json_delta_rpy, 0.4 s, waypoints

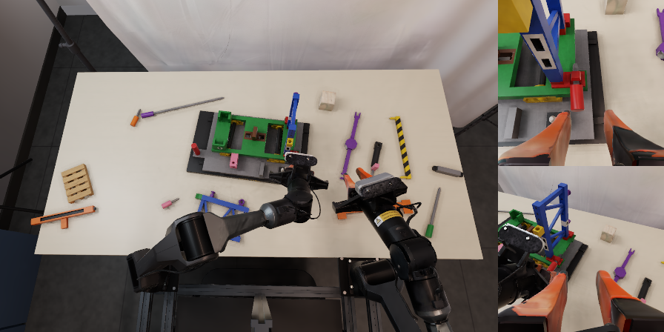R 219 -229 290, 83 24 -50, 29 -96 3, 30. L 293 -120 117, 65 -11 -75, -16 -99 0, 29. Camera 2 -3 980, 33 3 -94, 2 -100 -3

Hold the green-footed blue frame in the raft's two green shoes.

{"right": {"position": {"x": 5.3, "y": 27.7, "z": -16.6}, "rotation": {"roll": -1.7, "pitch": 4.4, "yaw": 6.2}}, "left": {"position": {"x": -5.8, "y": 119.1, "z": 63.8}, "rotation": {"roll": 0.3, "pitch": 6.9, "yaw": -3.4}, "grip": 0.30}}
